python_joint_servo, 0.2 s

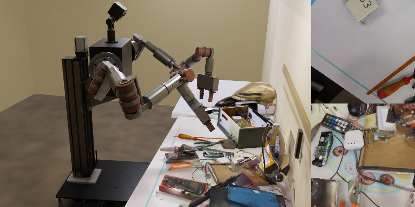R joints -29 14 42 -120 72 77 38, 619 -429 232, 55 16 -82, 29 -96 0, 72. L joints -148 -95 134 -75 -47 113 -108, 623 100 180, -6 -11 -99, 65 -76 4, 72. Torso joints 465. Base. Camera 535 -1905 869, -10 93 -34, 99 11 0
right.servo_j([-0.498, 0.246, 0.741, -2.100, 1.248, 1.343, 0.656])
right.gripper.move(0.072)
left.servo_j([-2.584, -1.660, 2.346, -1.313, -0.813, 1.973, -1.887])
left.gripper.move(0.072)
torso.move(0.465)
base.move(0.000, 0.000, 0.000)

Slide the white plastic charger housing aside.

left.servo_j([-2.579, -1.637, 2.347, -1.313, -0.850, 1.938, -1.726])
base.move(0.000, 0.000, -0.001)
